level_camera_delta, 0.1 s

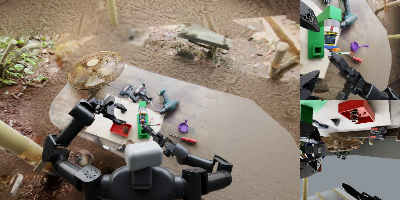R -24 1183 557, -74 0 67, -2 -100 -3, 28. L -133 1060 567, 76 64 5, 7 0 -100, 84. Camera 1357, 2 83 55, 100 -2 0

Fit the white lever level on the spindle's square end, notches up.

R500500505500501500472 L500500500500500500501
